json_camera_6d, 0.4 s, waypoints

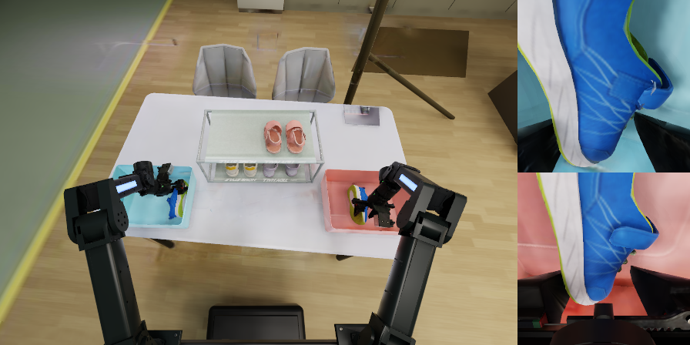R 423 172 835, -18 70 69, 98 15 11, 61. L -340 73 889, 34 13 93, -94 12 32, 62. Camera 859, 0 -45 -89
{"right": {"position": [0.423, 0.172, 0.835], "rotation": [0.024, -0.702, 0.712, 0.983, 0.147, 0.111], "gripper": 0.061}, "left": {"position": [-0.340, 0.073, 0.889], "rotation": [0.070, 0.985, -0.160, -0.939, 0.120, 0.324], "gripper": 0.062}}

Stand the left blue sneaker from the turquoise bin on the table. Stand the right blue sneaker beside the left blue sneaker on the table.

{"right": {"position": [0.421, 0.167, 0.823], "rotation": [0.022, -0.694, 0.719, 0.981, 0.152, 0.118], "gripper": 0.020}, "left": {"position": [-0.338, 0.070, 0.878], "rotation": [0.070, 0.983, -0.168, -0.939, 0.122, 0.322], "gripper": 0.021}}
